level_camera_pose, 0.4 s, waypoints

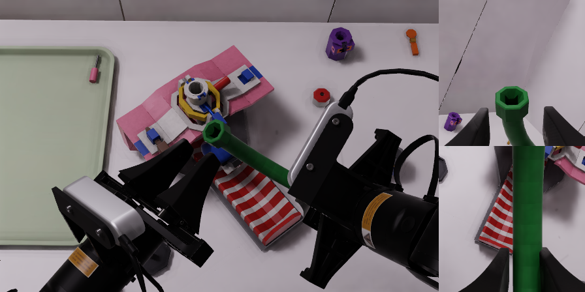R 96 587 221, -33 80 49, 48 -30 82, 18. L -33 514 231, 63 -9 77, 68 -43 -60, 34. Camera 864, -1 90 43, 100 1 0
R524647305467580549548470582018 L492629308563491577568457440034

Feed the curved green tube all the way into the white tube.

R524645305467580549549470582005 L492628308561490579568456442034
